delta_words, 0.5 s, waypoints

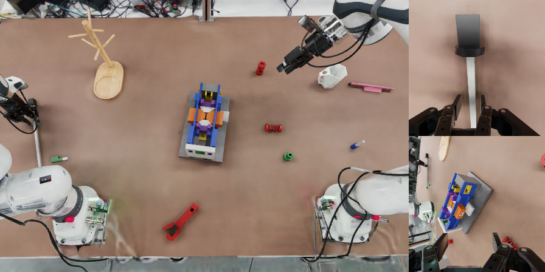R 291 766 538, -64 72 -26, 62 69 37, 70. L -784 1016 437, 7 97 -24, 95 1 30, 32. Camera 1039, 0 94 34, 100 0 0

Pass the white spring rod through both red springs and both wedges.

R right 0 tipaway 0 open 1 L right 1 down 2 away 2 tipaway 2 tipright 1 close 32
